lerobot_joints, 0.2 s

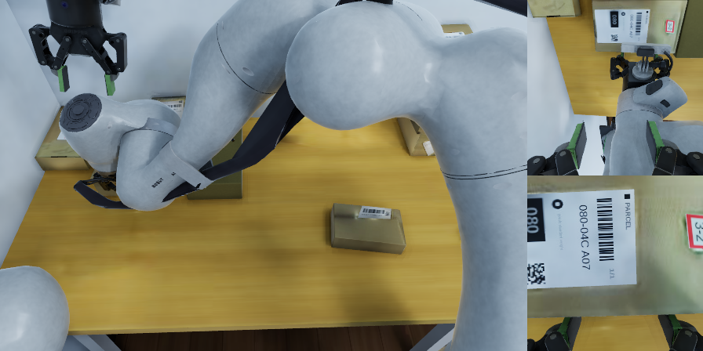R joints 31 47 27 -96 -53 138 92, 438 245 27, 30 -1 -95, -2 -100 1, 87. L joints 20 -10 -25 -122 2 100 -5, 444 280 317, -21 12 -97, 0 -99 -12, 71. Camera -104 -6 716, 65 -3 -76, -3 -100 1
{"right_j1.pos": 30.8, "right_j2.pos": 46.6, "right_j3.pos": 27.0, "right_j4.pos": -96.4, "right_j5.pos": -53.2, "right_j6.pos": 138.0, "right_j7.pos": 91.9, "right_grip.pos": 99, "left_j1.pos": 20.1, "left_j2.pos": -10.3, "left_j3.pos": -25.3, "left_j4.pos": -122.1, "left_j5.pos": 1.6, "left_j6.pos": 99.9, "left_j7.pos": -4.7, "left_grip.pos": 81}

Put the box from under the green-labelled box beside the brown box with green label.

{"right_j1.pos": 29.9, "right_j2.pos": 48.2, "right_j3.pos": 28.3, "right_j4.pos": -94.3, "right_j5.pos": -51.2, "right_j6.pos": 137.2, "right_j7.pos": 87.9, "right_grip.pos": 99, "left_j1.pos": 19.9, "left_j2.pos": -12.8, "left_j3.pos": -24.5, "left_j4.pos": -121.9, "left_j5.pos": -1.1, "left_j6.pos": 99.6, "left_j7.pos": -3.5, "left_grip.pos": 81}
